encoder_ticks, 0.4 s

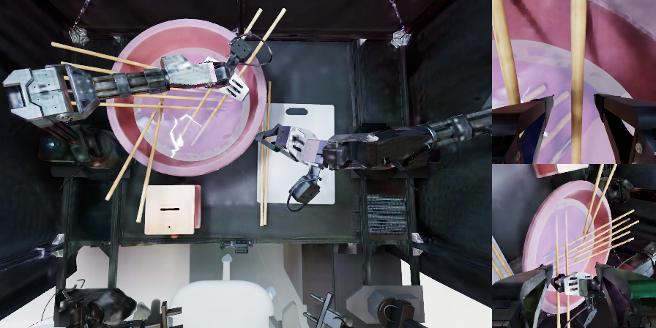R joints 14 -19 17 -28 49 -51, -21 -58 312, 18 73 -65, 17 63 76, 51. L joints 20 15 6 15 50 -39, 203 29 108, 29 -24 -93, -63 -77 0, 38. Camera -123 -1 862, 9 -2 -100, 0 -100 2
2203,1830,2243,1728,2604,1468,51,2277,2224,2119,2216,2612,1604,38

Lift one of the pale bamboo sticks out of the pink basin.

2203,1830,2243,1728,2604,1468,50,2277,2226,2119,2216,2612,1604,33
